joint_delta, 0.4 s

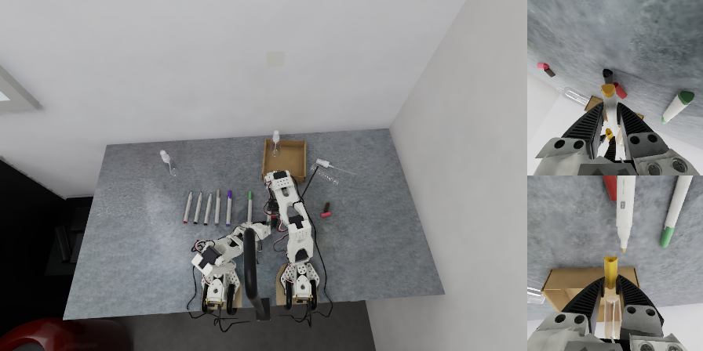R joints -16 21 -11 65 73, 267 -46 80, 31 7 -95, 10 99 10, 10. L joints 36 -17 78 -18 127, 154 -19 39, 56 -49 -67, 27 87 -42, 11. Camera -135 -18 891, 48 0 -88, -4 -100 -2

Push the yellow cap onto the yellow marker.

R495462566465486490 L534532513438528489
